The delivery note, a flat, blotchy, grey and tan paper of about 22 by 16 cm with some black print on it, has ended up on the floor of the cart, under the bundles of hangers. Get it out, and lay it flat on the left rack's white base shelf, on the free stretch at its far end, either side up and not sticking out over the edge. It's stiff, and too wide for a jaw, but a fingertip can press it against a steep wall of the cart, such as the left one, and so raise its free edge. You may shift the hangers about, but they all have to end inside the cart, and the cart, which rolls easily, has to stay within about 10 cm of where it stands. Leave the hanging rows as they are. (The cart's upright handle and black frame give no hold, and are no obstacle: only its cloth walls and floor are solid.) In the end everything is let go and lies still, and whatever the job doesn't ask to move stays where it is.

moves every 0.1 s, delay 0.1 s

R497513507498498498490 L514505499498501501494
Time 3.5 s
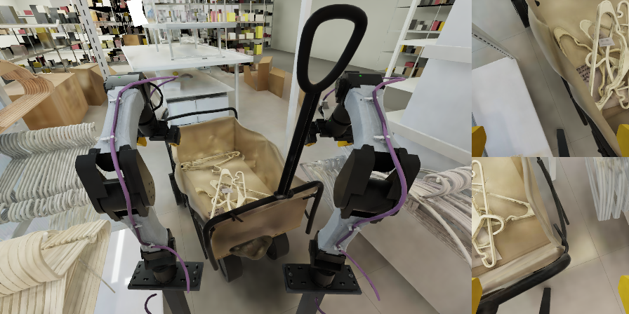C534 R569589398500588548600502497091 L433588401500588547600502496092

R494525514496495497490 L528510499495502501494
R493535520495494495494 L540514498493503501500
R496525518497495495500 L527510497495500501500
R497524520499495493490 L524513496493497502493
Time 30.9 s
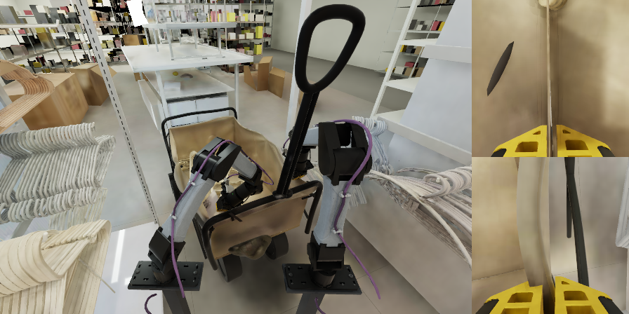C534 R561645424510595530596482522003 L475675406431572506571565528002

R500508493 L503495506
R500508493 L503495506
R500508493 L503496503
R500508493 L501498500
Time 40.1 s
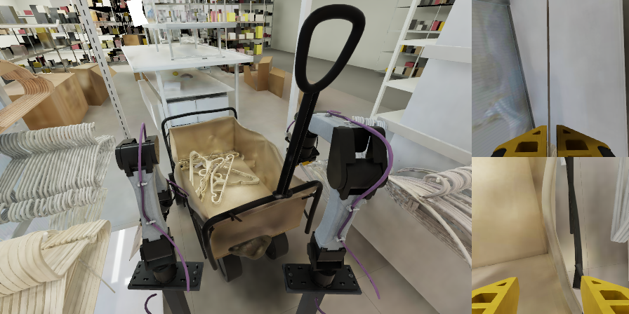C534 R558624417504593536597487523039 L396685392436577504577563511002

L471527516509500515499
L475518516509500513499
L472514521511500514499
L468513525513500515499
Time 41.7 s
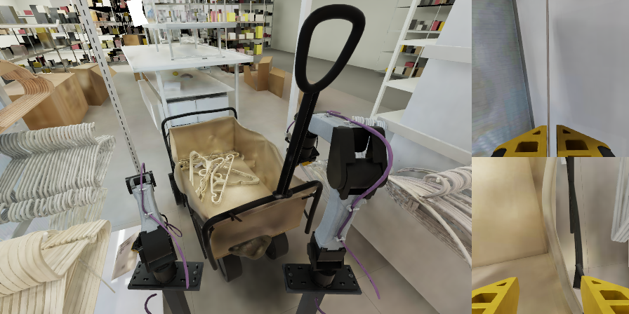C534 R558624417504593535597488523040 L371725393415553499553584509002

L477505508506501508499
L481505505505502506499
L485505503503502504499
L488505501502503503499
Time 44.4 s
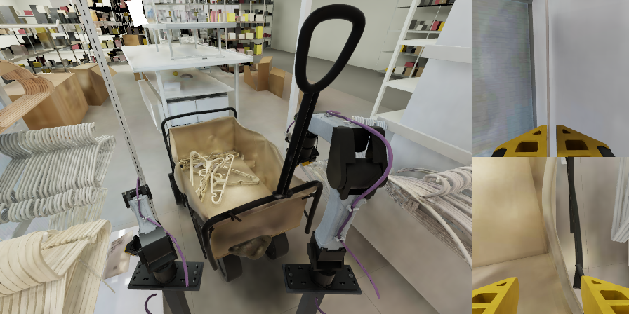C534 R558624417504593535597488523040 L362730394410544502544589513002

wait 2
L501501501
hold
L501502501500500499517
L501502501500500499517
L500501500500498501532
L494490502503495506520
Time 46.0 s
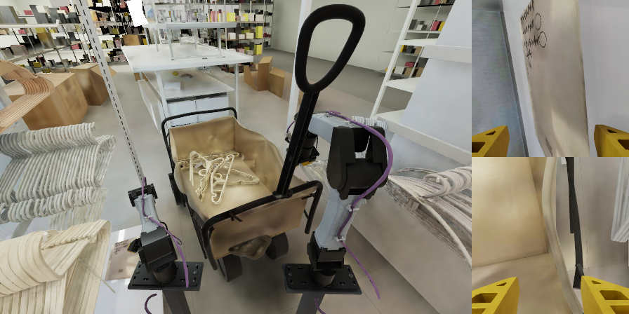C534 R558624417504593535597488523040 L372736396414551506551586504059

L517480506507492506500
L517475507507491505500
L519463508507491502500
L519449512509491501500
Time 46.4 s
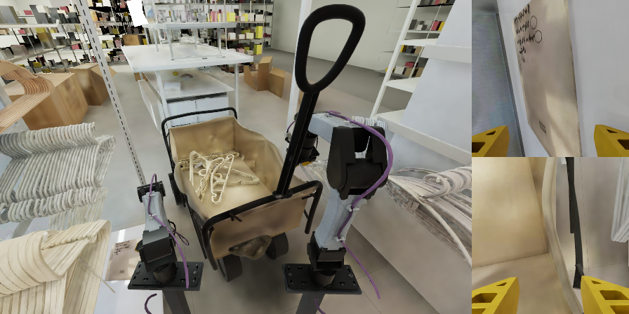C534 R558624417504593535597488523040 L383735394417556504556583500058

L517438517512491501500
L515434523515491501500
L506449522515491503500
L499465517513492505500
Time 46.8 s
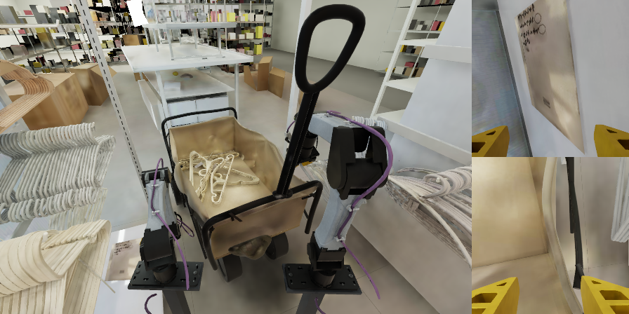C534 R558624417504593535597488523040 L390722396420560504560580504058

L493478511510492507500
L491481510509493507500
L491480513509494508500
L490479515510494508500
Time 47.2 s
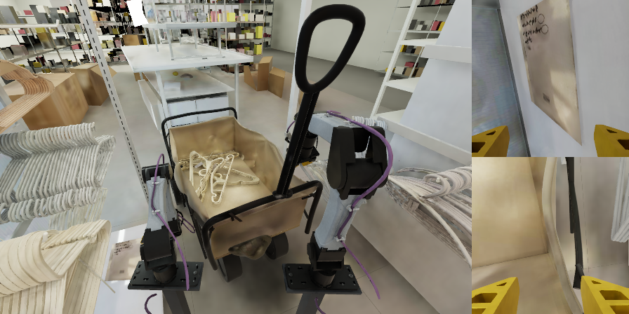C534 R558624417504593535597488523040 L390722395421561502561579506059

L490479515509495508500
L491480512507496508500
L493485509504497507500
L496491504502499505500
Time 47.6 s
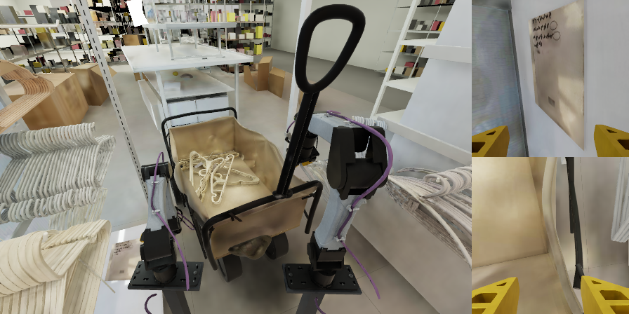C534 R558624417504593535597488523040 L389718398418557503557581513059

L497496502
L498498503
L499499503
L499500503
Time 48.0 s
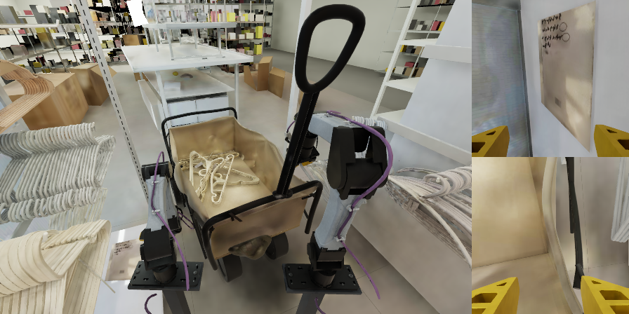C534 R558624417504593535597488523040 L388717398417555502555582514059

L500501503
L500501502
hold
hold
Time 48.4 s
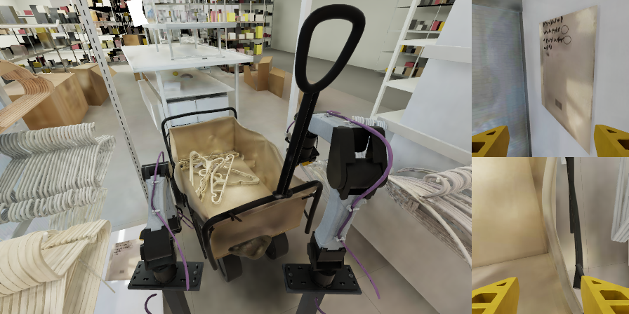C534 R558624417504593535597488523040 L388717398416555503555582515059

hold
hold
hold
L501502499
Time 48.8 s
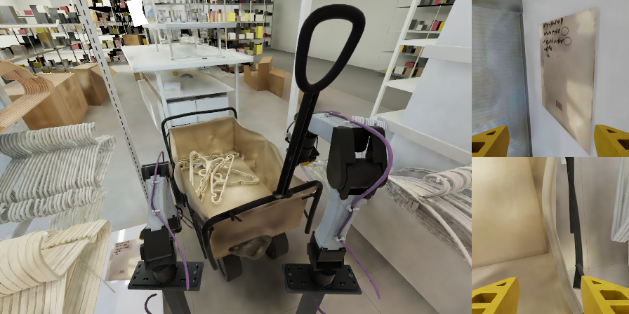C534 R558624417504593535597488523040 L388717399416555503555583515059

L501502499
L501502499
L500502499
L500502499
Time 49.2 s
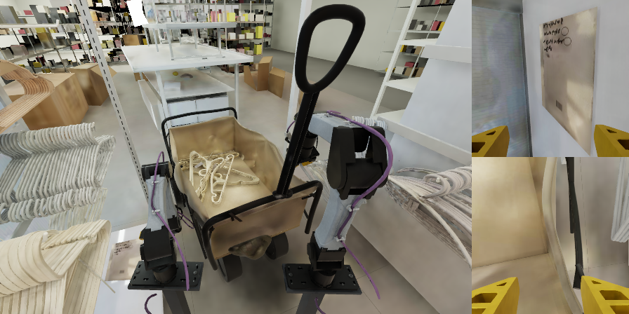C534 R558624417504593535597488523040 L388717399416555504555583515059

L501502499
L501501499
L501502498
L501502498
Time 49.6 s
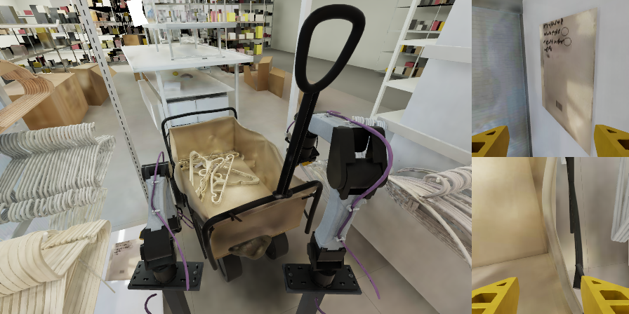C534 R558624417504593535597488523040 L388717399416555504555583515059

L501501499
L501501498
L501501499
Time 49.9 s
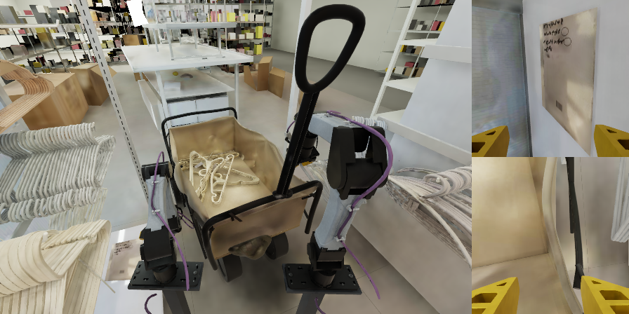C534 R558624417504593535597488523040 L388717399416555504555583515059

done
